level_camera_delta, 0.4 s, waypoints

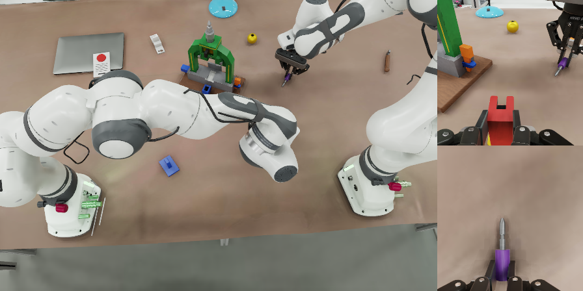R 292 1041 799, -7 99 -10, -85 0 53, 16. L 158 970 564, -6 50 86, 100 0 7, 29. Camera 1057, -1 91 41, 100 1 0

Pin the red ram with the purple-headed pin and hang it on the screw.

R500477498500500500484 L500500500500500500471
